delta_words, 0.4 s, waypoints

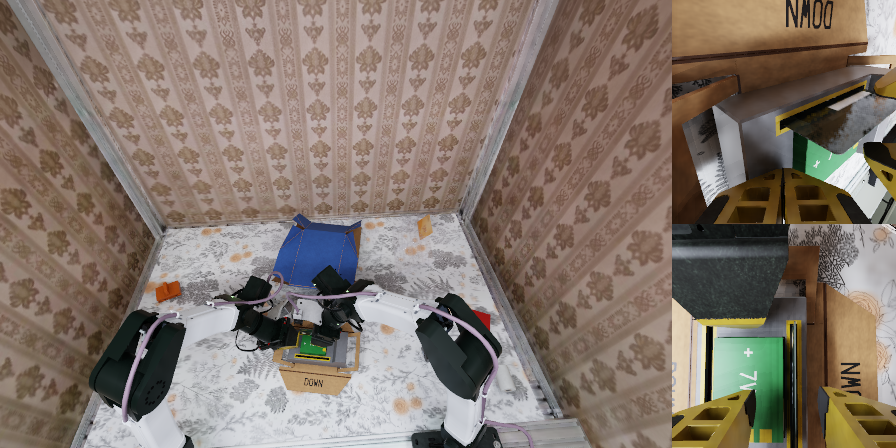R -60 825 364, -48 88 3, 10 2 99, 37. L -123 853 340, 66 74 -7, 74 -67 -8, 0. Camera 896, -1 74 67, 100 1 0

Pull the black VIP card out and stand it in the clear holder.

R left 5 down 7 away 5 tipaway 1 cw 1 tipleft 1 close 1 L left 3 down 4 tipleft 1
